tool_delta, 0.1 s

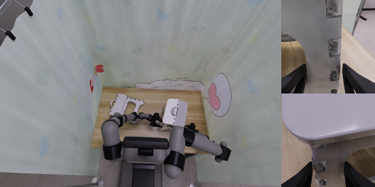R 345 1223 349, -87 32 39, 44 12 89, 41. L 192 1250 398, 88 22 -42, -41 -10 -91, 46. Camera 1350, 1 87 49, 100 -1 0

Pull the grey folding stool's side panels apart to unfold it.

R496494496502499501495 L496495493503499500495
